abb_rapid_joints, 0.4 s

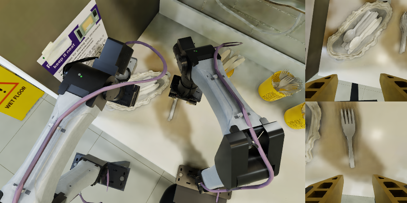R joints 30 101 79 -73 -3 33, 274 -81 102, -11 2 -99, -24 -97 1, 38. L joints -7 74 73 -72 -2 -5, 250 114 197, 28 -6 -96, -22 -98 0, 55. Camera 63 12 760, 28 1 -96, 9 -100 1
T_ROB_R: MoveAbsJ [30.4,100.6,78.7,-73.5,-3.2,33.3], vmax, fine, tool0;
T_ROB_R: g_MoveTo 38.4;
T_ROB_L: MoveAbsJ [-7.5,73.9,72.7,-72.1,-1.7,-5.1], vmax, fine, tool0;
T_ROB_L: g_MoveTo 54.7;

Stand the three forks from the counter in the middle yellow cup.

T_ROB_R: MoveAbsJ [30.2,112.1,86.1,-72.5,-5.3,32.3], vmax, fine, tool0;
T_ROB_R: g_MoveTo 39.1;
T_ROB_L: MoveAbsJ [-7.3,73.9,73.1,-72.1,-1.7,-5.1], vmax, fine, tool0;
T_ROB_L: g_MoveTo 55.0;
